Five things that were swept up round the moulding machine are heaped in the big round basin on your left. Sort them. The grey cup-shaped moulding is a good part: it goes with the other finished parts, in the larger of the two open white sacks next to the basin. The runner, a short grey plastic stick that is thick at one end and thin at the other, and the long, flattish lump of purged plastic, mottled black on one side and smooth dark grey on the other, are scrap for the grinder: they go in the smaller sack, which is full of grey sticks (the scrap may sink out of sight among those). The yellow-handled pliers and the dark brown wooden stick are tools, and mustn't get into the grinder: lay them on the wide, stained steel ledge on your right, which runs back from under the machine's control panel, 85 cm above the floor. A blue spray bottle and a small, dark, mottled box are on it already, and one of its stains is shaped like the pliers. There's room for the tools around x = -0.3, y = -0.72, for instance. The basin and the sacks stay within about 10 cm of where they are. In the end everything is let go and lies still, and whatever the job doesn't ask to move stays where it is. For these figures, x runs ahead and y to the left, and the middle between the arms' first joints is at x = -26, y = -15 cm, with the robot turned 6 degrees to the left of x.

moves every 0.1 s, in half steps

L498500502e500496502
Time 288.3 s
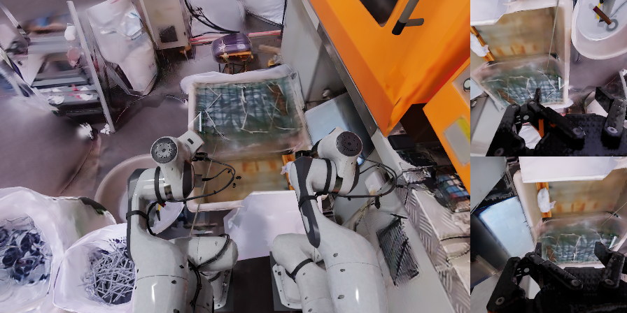C557 R576711385500588547400500499087e559664236 L456707385499587550400498501088e467666234

L493500507498498500500e503488510
L486500518496494498500e509474523
L475502529494490497500e513458539
L470504538494488497500e516450550
L463506543494486497500e517446560
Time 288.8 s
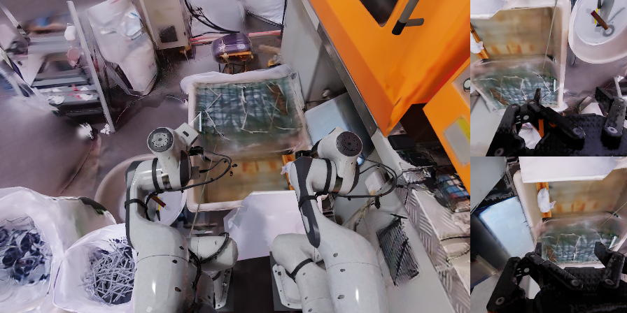C557 R576711385500588547400500499087e559664236 L450708390497589546400500494088e469658243

L456510550492484497500e517442573
L448518557489482495500e515438591
L439526566489480495500e511436605
L432534569489480495500e506442616
L424544570489478495500e501450625
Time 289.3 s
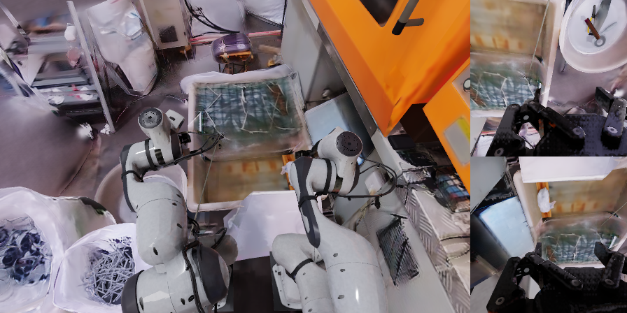C557 R576711385500588547400500499087e559664236 L435715405493593537403503476088e471643267

L418556572487476493500e492460636
L412572571487476493500e481470643
L406584570487476493500e471484646
L401598562489476493500e463498645
L398610555487476493500e455514642
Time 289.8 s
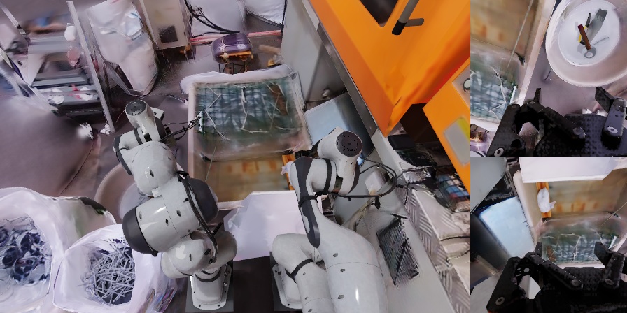C557 R576711385500588547400500499087e559664236 L410737422492597524411504454088e464639304

L399622544487476493500e446528637
L400630536489476493500e439542630
L404638524489476493500e436554619
L407644511489476493500e432564607
L414646502489478495500e431572595
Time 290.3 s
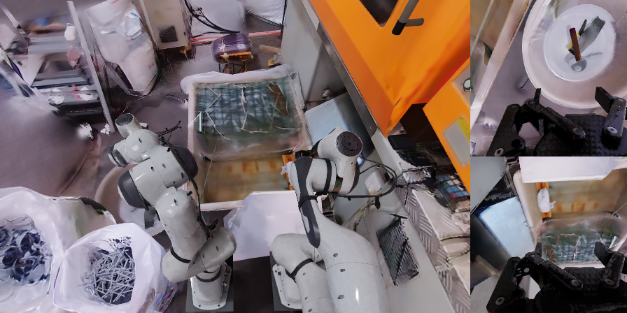C557 R576711385500588547400500499087e559664236 L384774426494599511424503435088e448652335

L423644493491480495500e433578581
L434640484493480493500e437580566
L443632479493482493500e442580553
L451622476493484495500e447576543
L461610475496486497500e453570532
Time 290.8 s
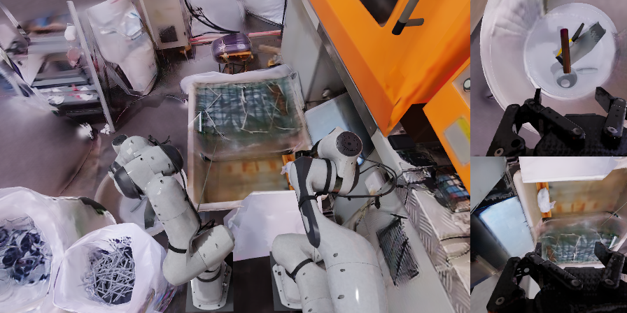C557 R576711385500588547400500499087e559664236 L369809420498600502437500423088e433671350

L471592475496488497500e463560525
L479574476498490496500e472548516
L486550486498494496500e479536511
L493528493e489520505
L498510500e496508502
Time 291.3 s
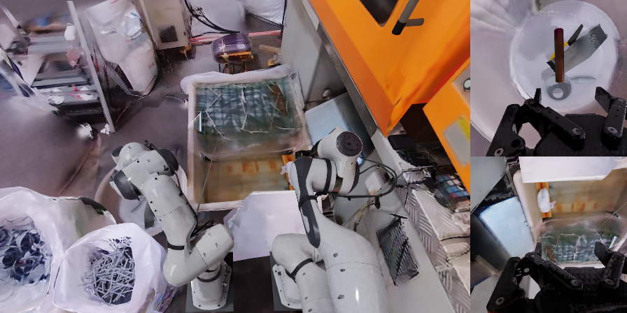C557 R576711385500588547400500499087e559664236 L364824415500600500442500419088e427682354

hold
hold
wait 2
L504530498503500506470
L505560493507498509470
L507570491507498511474
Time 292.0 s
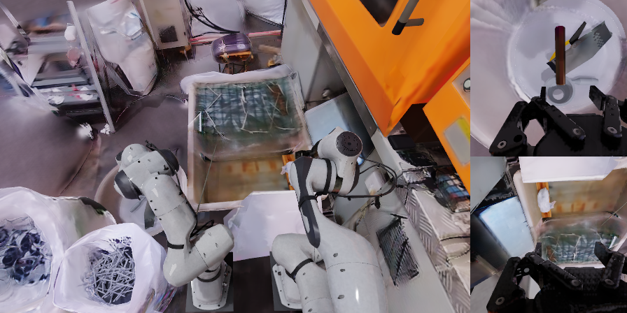C557 R576711385500588547400500499087e559664236 L365832414496600503442500418068e426685355

L503566492507500511485
L501556494507500511495
L505560491509500511500
L503566496507500509500
L498560500507500505500
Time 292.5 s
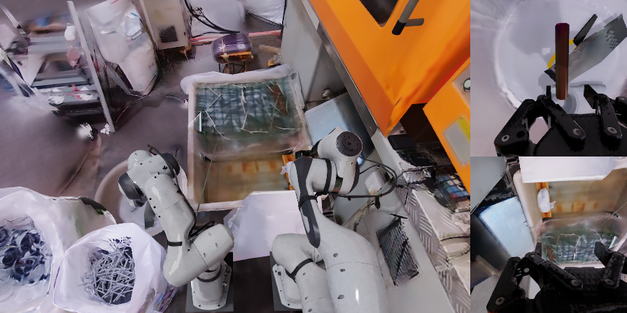C557 R576711385500588547400500499087e559664236 L366848412487599509442500418058e424695359

L494556503504500503500
L496534500
L496526502
L497522506
L495530505
